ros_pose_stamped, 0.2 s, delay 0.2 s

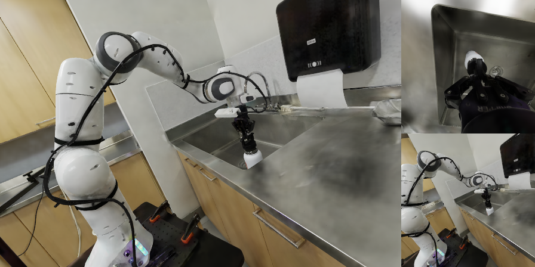R 623 -150 301, 0 0 -100, 26 97 0, 18. Camera -73 -581 641, 66 69 -29, 61 -72 -34
pose: {position: {x: 0.6225, y: -0.1502, z: 0.3012}, orientation: {x: -0.131, y: -0.991, z: 0.000, w: 0.001}}
gripper: {position: 0.0178}

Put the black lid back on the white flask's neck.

pose: {position: {x: 0.6220, y: -0.1511, z: 0.2850}, orientation: {x: -0.130, y: -0.992, z: 0.000, w: 0.002}}
gripper: {position: 0.0002}
